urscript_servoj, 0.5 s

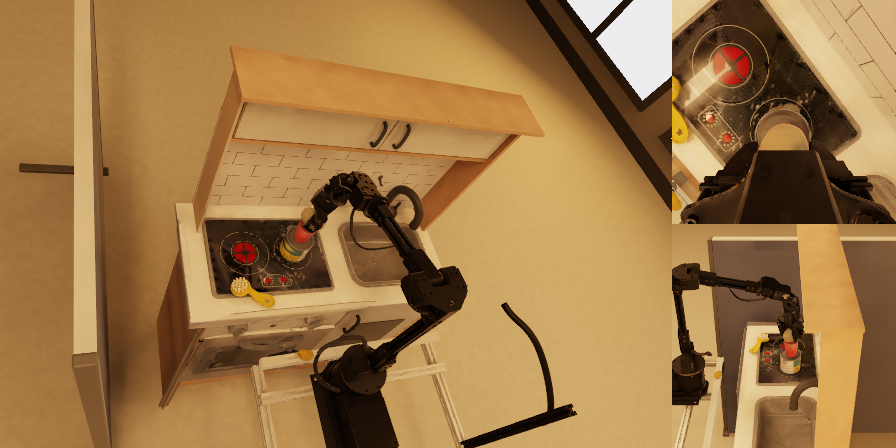R joints 5 -1 14 10 67 -50, 308 51 129, 12 16 -98, 77 -63 -1, 39. Camera -191 503 912, 46 -48 -75, -27 -88 40
servoj([0.0834, -0.0216, 0.2427, 0.1804, 1.1767, -0.8732])
rq_move(62)

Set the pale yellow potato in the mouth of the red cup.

servoj([0.0876, -0.0093, 0.2545, 0.1805, 1.1563, -0.8702])
rq_move(123)
